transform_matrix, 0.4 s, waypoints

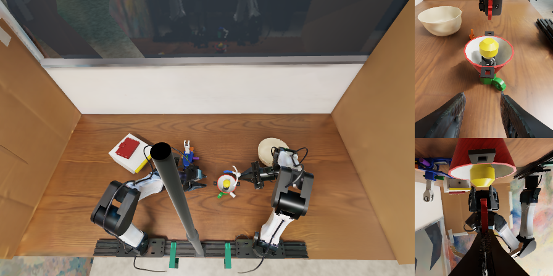R 260 -170 179, 0 95 -32, -100 0 0, 6. L 266 -12 118, 3 -90 -44, -100 -3 0, 36. Camera -91 -44 1017, 55 2 -83, 1 -100 -1
right matrix: 0.002 -1.000 -0.001 0.260 -0.323 -0.002 0.946 -0.170 -0.946 -0.001 -0.323 0.179; gripper: 0.006
left matrix: 0.011 -1.000 0.029 0.266 -0.437 -0.031 -0.899 -0.012 0.899 -0.003 -0.437 0.118; gripper: 0.036

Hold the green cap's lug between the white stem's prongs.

right matrix: 0.002 -1.000 -0.001 0.260 -0.323 -0.002 0.946 -0.170 -0.946 -0.002 -0.323 0.179; gripper: 0.000
left matrix: -0.001 -1.000 0.004 0.261 -0.425 -0.003 -0.905 -0.017 0.905 -0.002 -0.425 0.122
